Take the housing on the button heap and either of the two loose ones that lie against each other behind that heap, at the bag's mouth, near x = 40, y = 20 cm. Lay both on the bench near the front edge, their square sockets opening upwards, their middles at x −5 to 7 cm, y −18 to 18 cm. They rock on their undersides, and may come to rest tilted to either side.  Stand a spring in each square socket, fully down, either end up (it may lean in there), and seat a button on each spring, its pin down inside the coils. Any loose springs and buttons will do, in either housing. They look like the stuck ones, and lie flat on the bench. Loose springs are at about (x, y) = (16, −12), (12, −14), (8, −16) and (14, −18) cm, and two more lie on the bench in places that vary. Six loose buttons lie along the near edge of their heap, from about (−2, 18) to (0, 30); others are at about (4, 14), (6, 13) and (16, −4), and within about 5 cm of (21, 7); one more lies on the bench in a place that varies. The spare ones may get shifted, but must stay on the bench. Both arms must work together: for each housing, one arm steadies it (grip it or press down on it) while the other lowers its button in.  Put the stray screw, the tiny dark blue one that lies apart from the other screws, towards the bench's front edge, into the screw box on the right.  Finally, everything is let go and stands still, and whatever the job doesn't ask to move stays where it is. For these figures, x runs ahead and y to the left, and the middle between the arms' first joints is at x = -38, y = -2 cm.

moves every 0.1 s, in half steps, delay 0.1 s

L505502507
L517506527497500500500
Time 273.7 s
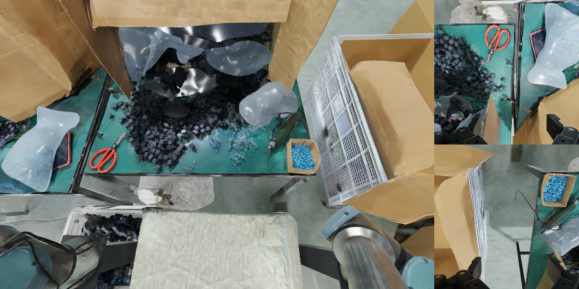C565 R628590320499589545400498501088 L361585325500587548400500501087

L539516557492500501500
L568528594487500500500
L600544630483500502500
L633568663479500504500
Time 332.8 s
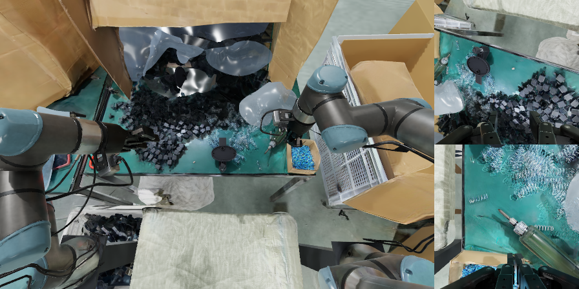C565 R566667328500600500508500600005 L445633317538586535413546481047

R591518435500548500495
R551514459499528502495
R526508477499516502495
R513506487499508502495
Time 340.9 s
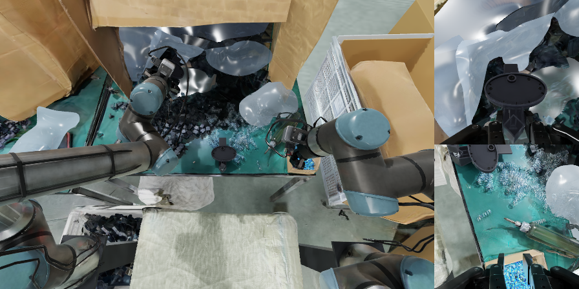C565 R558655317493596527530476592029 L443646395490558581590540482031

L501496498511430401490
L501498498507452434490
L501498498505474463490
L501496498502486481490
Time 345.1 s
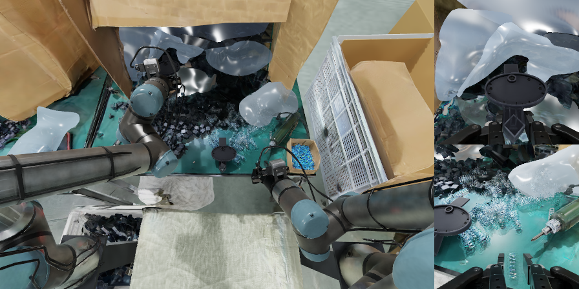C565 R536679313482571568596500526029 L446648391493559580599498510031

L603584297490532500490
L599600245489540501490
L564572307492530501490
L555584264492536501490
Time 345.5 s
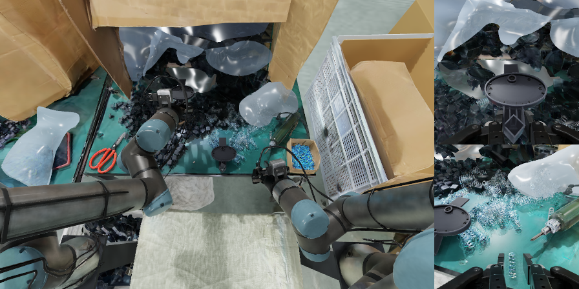C565 R536679313482571568597500526029 L460659363505563578600499495031

L533590241490542502490
L521572287493534502490
L501572284492538504490
L483560311492534504490
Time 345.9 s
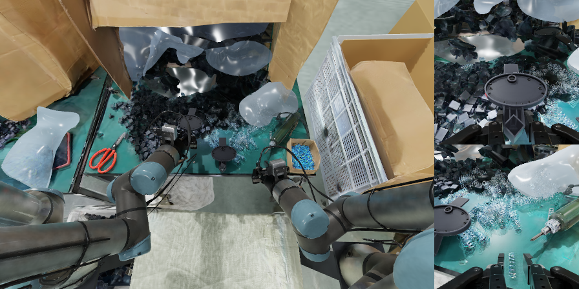C565 R537679313482571568597500526029 L464669336516565574598499480031

L477548345495530503490
L479532393496522502490
L486520435499514502490
L491510467499506502490
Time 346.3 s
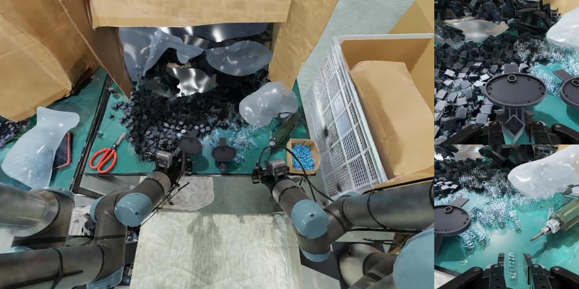C565 R537679313482571568597500526029 L462675319523567570595500469031

L495504483
L498500493
L498500496
hold
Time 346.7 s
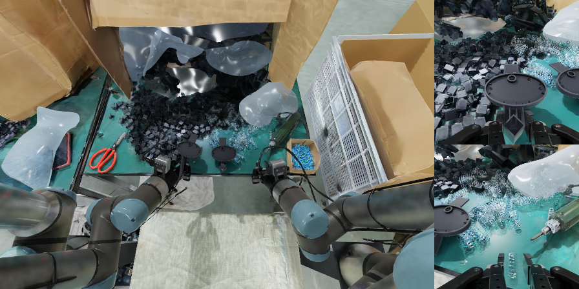C565 R537679313482571568597500526029 L461675317523568570595500468031

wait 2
R499510502 L498506499
R499518502500502500500 L500514500501500498490
R499530502 L500522500
R499538502 L500526500
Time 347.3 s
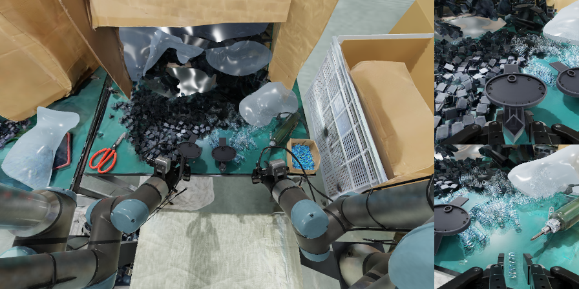C565 R536680313482571568597500526029 L461676316523568570595500468031

R500538500 L500526500
R500532500 L500522500
R500526500 L500518500
R500516500 L500512500
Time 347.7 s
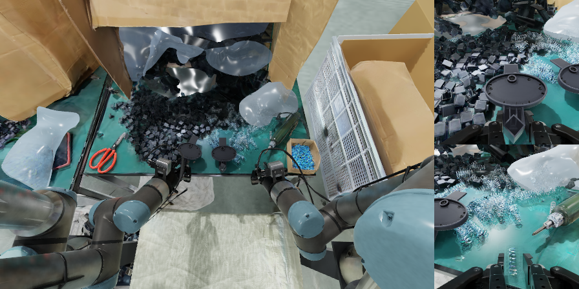C565 R536684313482571568597500525029 L461679316524567570595500468031

R500510500 L500508500
R498506499 L500506500
hold
R500502500500500500472 L500502500500502500514
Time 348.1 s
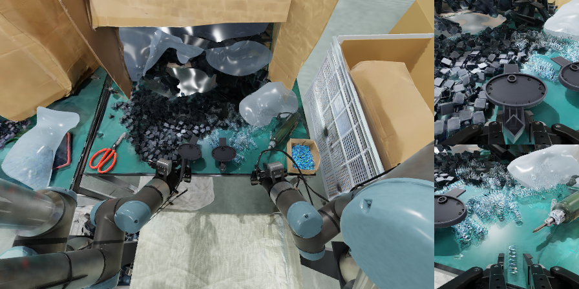C565 R536685313482571568597500525029 L461680316524567570595500468031

R500500500500500500472 L500500500500502500514
R500500500500500500472 L500500500500500500514
L500500500500500500514
R500500500500500500487 L499500502500500500514
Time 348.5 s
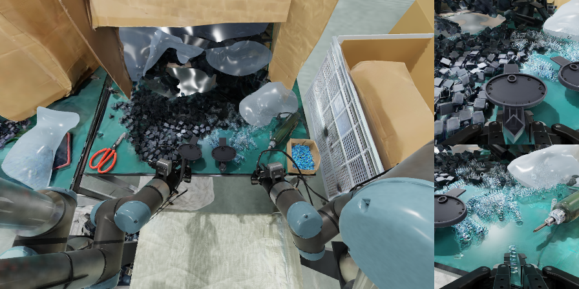C565 R536685313482571568597500525011 L461680316524567570595499468043

R500500500500500500490
R500476500500500500490 L494454501498502499500
R500452500500500500490 L490410500496502499500
R500430500 L461378497484512495493
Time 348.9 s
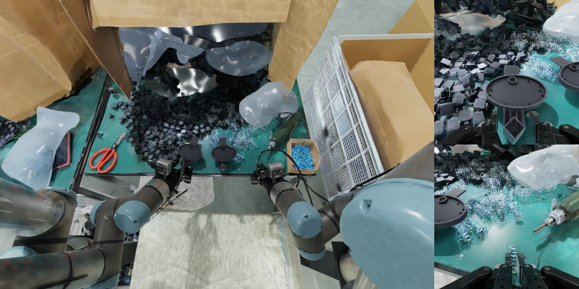C565 R536684313482571568597500525011 L461678316524567570595499468045

R500414500 L433360494472520490493
R501406498 L408354492463528485488
R501402498 L391356491457534483488
R501424498 L412390491467528486485
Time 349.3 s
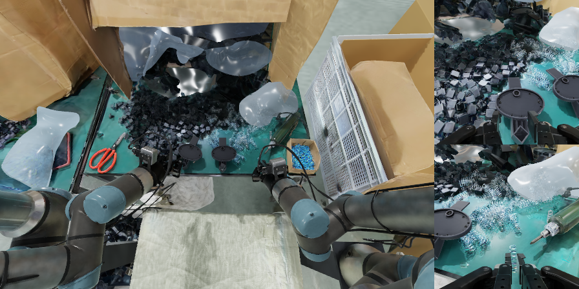C565 R536674313482571568597500525011 L453661316532574559592491461038

R500424500 L409388488466528485489
R500422500 L406382488464530484491
R500438500508468468490 L425406491492560506494
R500454500516434436490 L447430493520592529500
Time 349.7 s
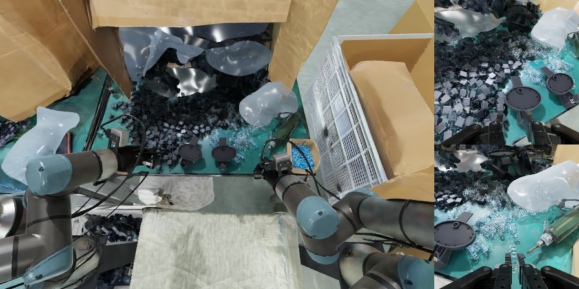C565 R536664313482571568596499526011 L442649315543580542585480451027

R500472500524404406490 L468456495552620547500
R500486500529382385490 L484476497573638559500
R500492500533372374490 L493488499583648565500
R500496500534366370490 L497492500590656570500
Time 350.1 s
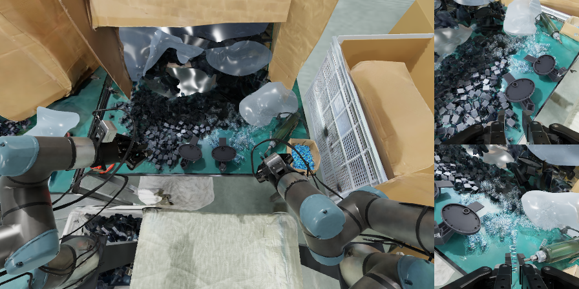C565 R536661313483571568572461558011 L439644315547580537554507416027

R500498500535360366490 L498496499571624555500
R500498500535356361490 L500496500552592540500
R500500500536352357490 L500496500534560528500
R500500500537346353490 L500498500519532515500
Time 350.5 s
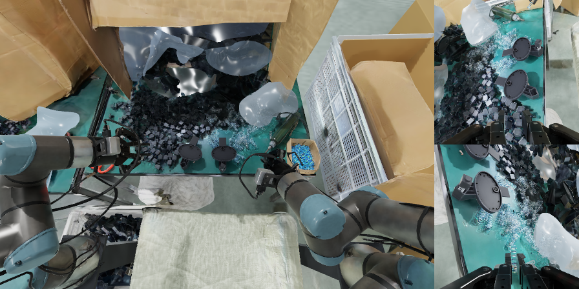C565 R536661313483571569510432573011 L439643314547580536506538408027

R500500500530376380490 L500498500509516508500
R500500500523404408490 L500498500505506504500
R500500500516434436490
R500500500509460461490
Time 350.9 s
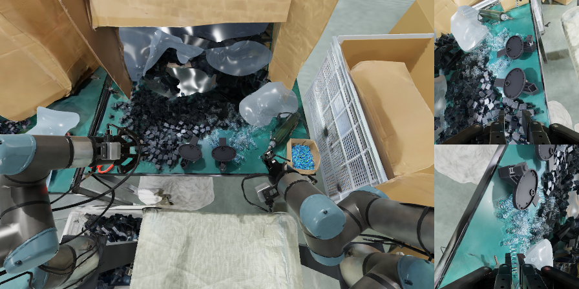C565 R536661313482571568450434556011 L439643314547580537499542409027

R502500501504480480490
R500498503503490490490
R500498503501496496490
hold
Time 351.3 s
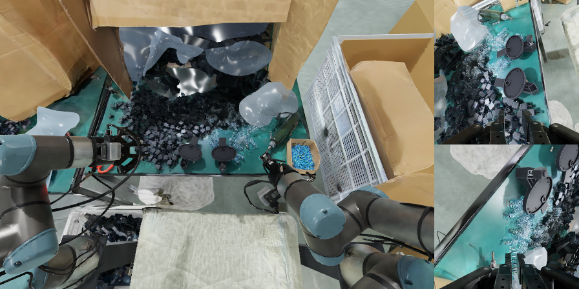C565 R536661313483571568440438550011 L439643314547580537499542409027

hold
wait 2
L500508500497504500500
L500526497492510504500
L499554494484518510500
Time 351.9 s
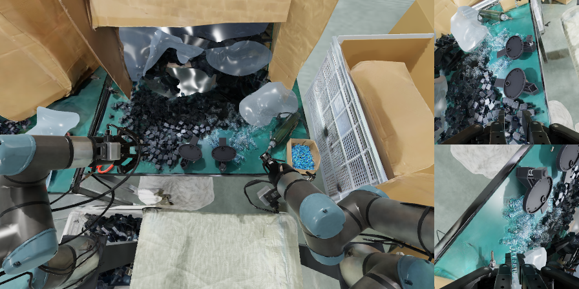C565 R536661313483571568439438550011 L439643314547581536498542409027

L498582490473528514500
L494610488461538512500
L490628484451546509500
L487634481444548499500
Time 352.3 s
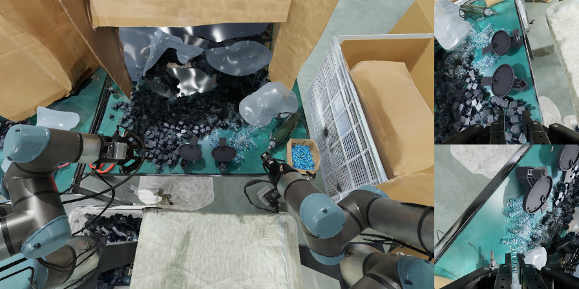C565 R536661313483571568439438550011 L438654313545587520484530406027

L484632485442548486500
L480620489442542473500
L480602496447534464500
L479584504454526458500
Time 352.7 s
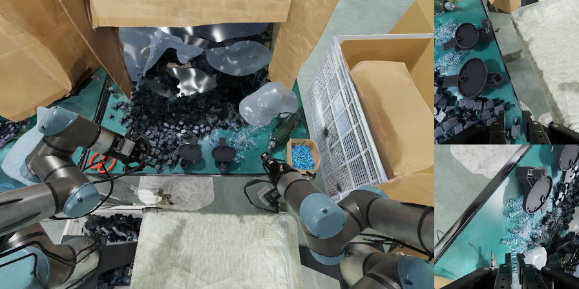C565 R536661313483571568439438550011 L437669311551585489466508406027

L481564510463518457500
L484544510474510466500
L490528510483506476500
L492516506491502485500
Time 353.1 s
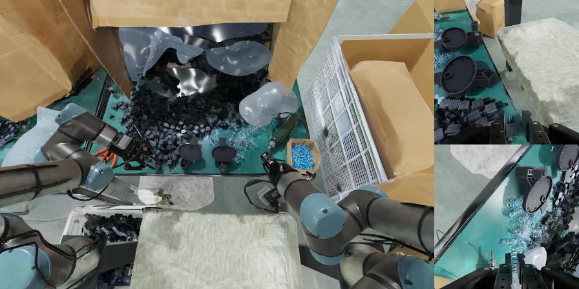C565 R536661313483571568440438549011 L435677312562574474460501408027

L495508503495500493500
L497504500
hold
hold
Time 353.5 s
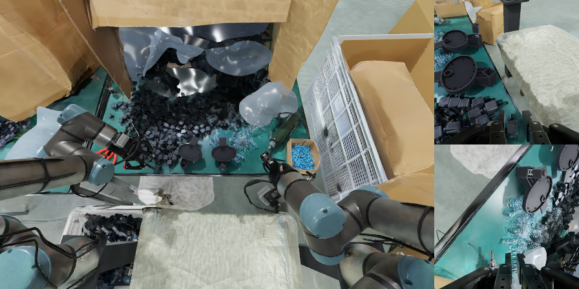C565 R536661313483571568440438549011 L434677313564571472460500408027

hold
R490502502501496496490
R462502515503488487490
R419504530504472473490
R365506545508456458490
R312512551510440444490
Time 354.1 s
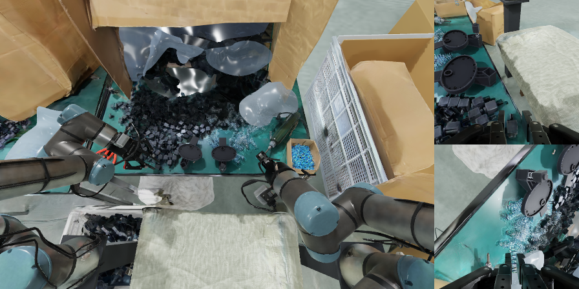C565 R531661316483571568432442544011 L434678312564571472460500408027

R261518543514428432490
R303516530513442443490
R277522512514436439490
R260530488516432436490
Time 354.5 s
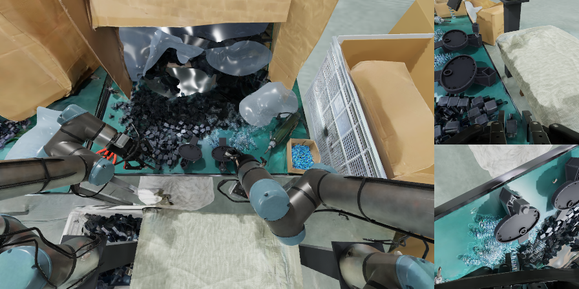C565 R506663321483572567411460521011 L434678312564571472460500408027

R239536466520428431490
R292530465516442446490
R300530451516444449490
R327528447515452456490
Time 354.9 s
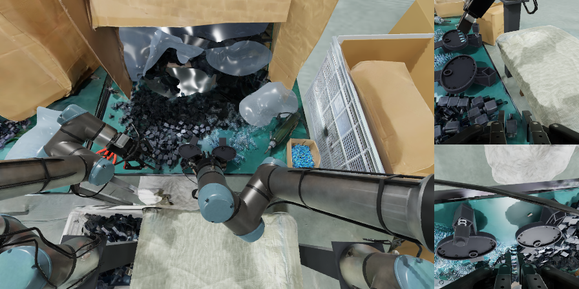C565 R478667318483572567402484493011 L434678312564571472460500408027

R361524452513460464490
R401518463510472475490
R441510475505484484490
R469506488503492493490
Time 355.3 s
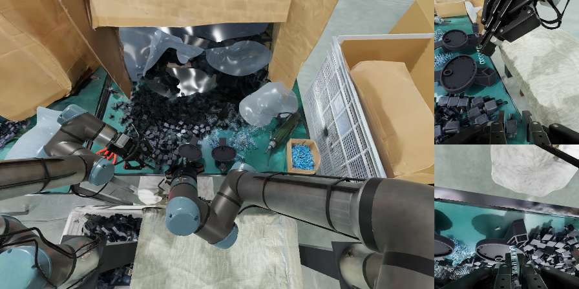C565 R462670313483571568403498477011 L434678312564571472460500408027

R485502493
R493500497
hold
hold
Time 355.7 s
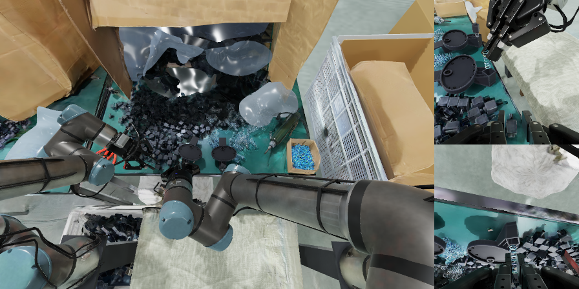C565 R461670312483571568403500476011 L434678312564571472460500408027

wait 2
R499500502 L502508501
R500502500 L502516501
L503522500
L501522498
R500504500 L501522498
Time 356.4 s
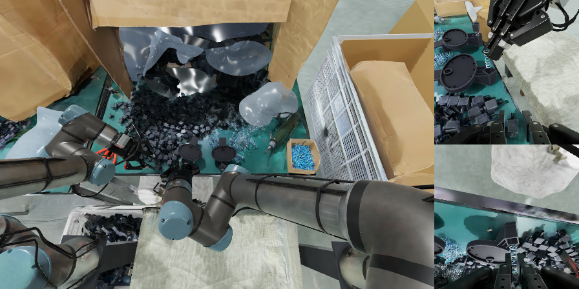C565 R461670312483571569403500476011 L434679313565571472460500408027

R500506500 L500522497
R500508500 L500522497
R500508500 L500522497
R500508500 L500520497
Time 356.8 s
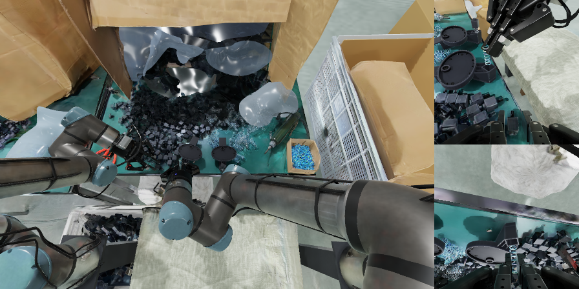C565 R460671312483571569403500476011 L434681313565571472460500408027

R500506500 L500516497
R500508500 L498512499
R500510500 L500508500
R500512500 L500506500
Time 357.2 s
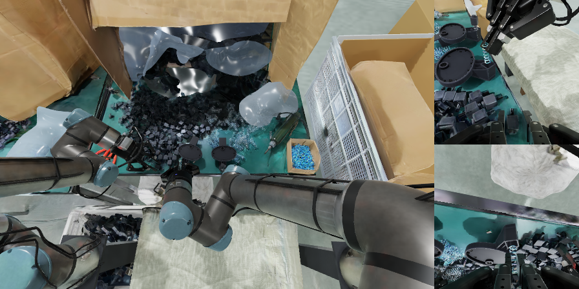C565 R460672312483571569403500476011 L434683312565571472460500408027

R501512498 L500506500
R501512498 L500504500
R501510498
R503510500
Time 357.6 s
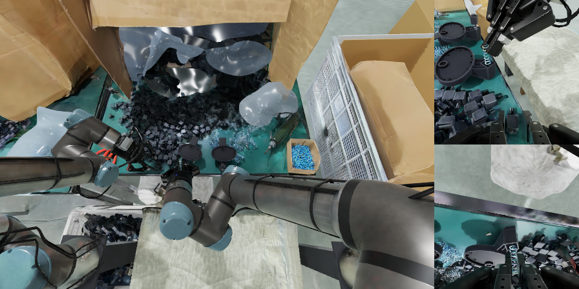C565 R460673312483571569403500476011 L434684312564571472460500408027

R503510500
R503510500 L500502500
R503510500
R503510500 L500502500
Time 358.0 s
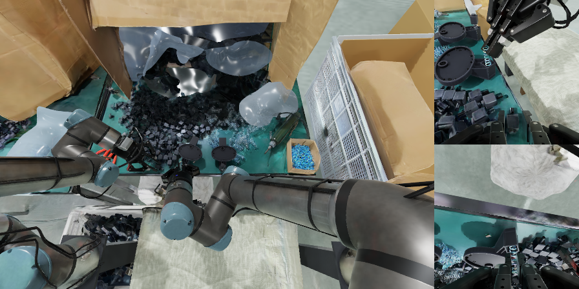C565 R460674312483571569403500476011 L434684312564571472460500408027

R502510501 L500502500
R502510501
R502510501
R502510501
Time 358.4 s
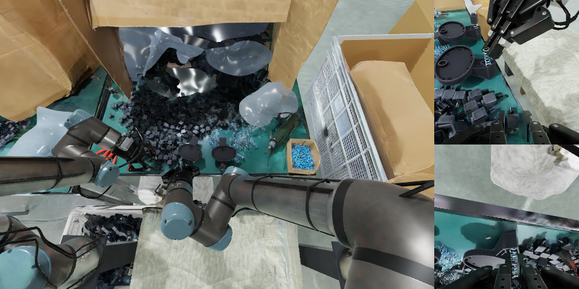C565 R460675312483571569403500476011 L434684313564571472460500408027

R502508501 L498500499500500500472
R503506500 L498500499500500500472
R503504500 L498500499500500500472
R503502500
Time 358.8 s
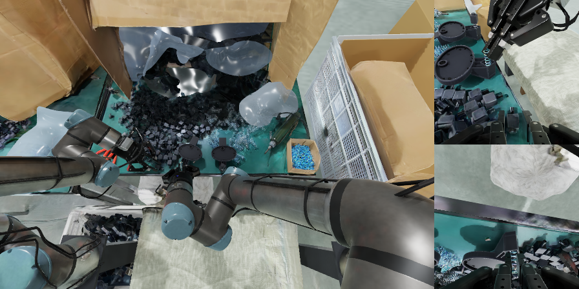C565 R460675312482571569403500476011 L434684312564571472460500408019

L500500500500500500480
L500500500500500500484
L500500500500500500484
L500500500500500500484
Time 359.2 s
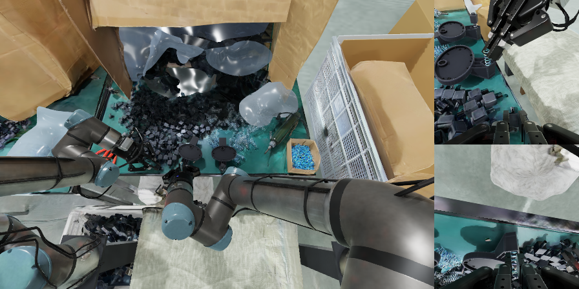C565 R461676311483571569403500476011 L434684312564571472460500408015

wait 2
R499498502500500500514
R499498502500500500512
R497498500500500500512
R497498500500500500512
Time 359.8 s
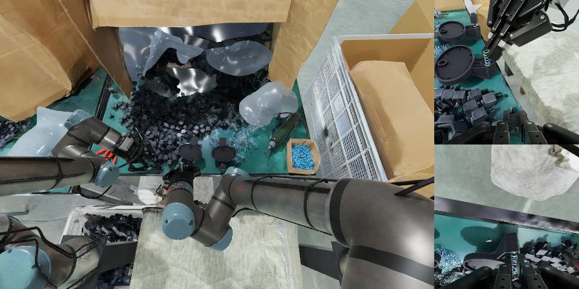C565 R461676312483571568403500476019 L434684312564571472460500408015

R497452500498500499527 L500470500
R497406500496498499524 L500442500
R498364499482496500524 L517418501
R498336499467492499524 L534404502
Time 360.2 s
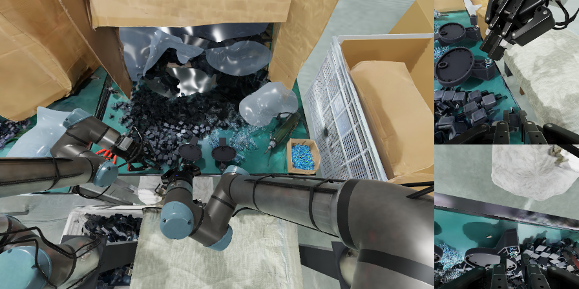C565 R461670312483572567403500475037 L434680312564571472460500408015

R500322497454490499509 L557400503
R500360497462492500500 L550422502
R501356496456490500500 L563422502501500498490
R501396496469494500500 L547444502533532485490
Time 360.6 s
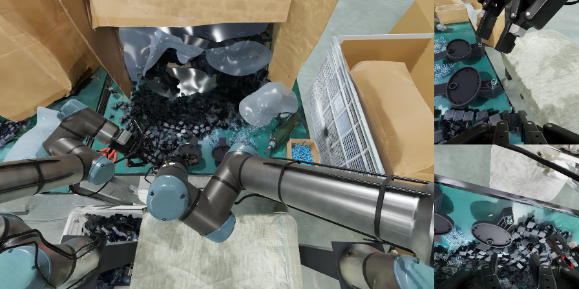C565 R460651311481582554404496472047 L440670313564571472460500408015

R501426496477496500500 L536460501562566471490
R500454497487498500500 L520476501591598461490
R500474497494498501500 L512486502610618453490
R498486499 L507492501618630449490
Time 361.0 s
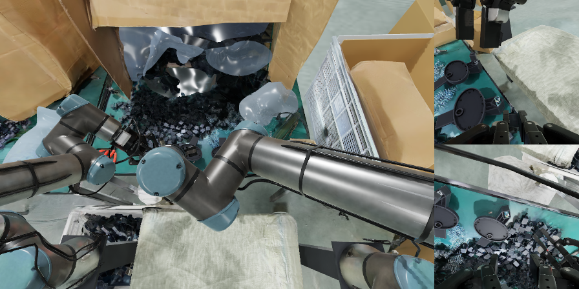C565 R461643311481587546404494471047 L444666313565571473438528426015

R499492502 L504494501624634446490
R499494502 L503496500628640444490
R499496502 L503496500634644444490
R499496502 L503496500638648442490
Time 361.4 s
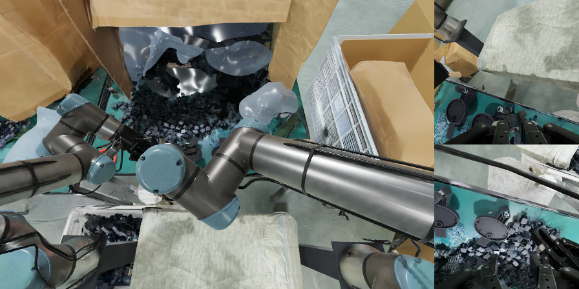C565 R461643311480587545405494471047 L444665313565571473424563484015

R497496500 L502498501642654440490
R497496500 L502498501646658438490
L502498501650662436490
L502498501653666436490
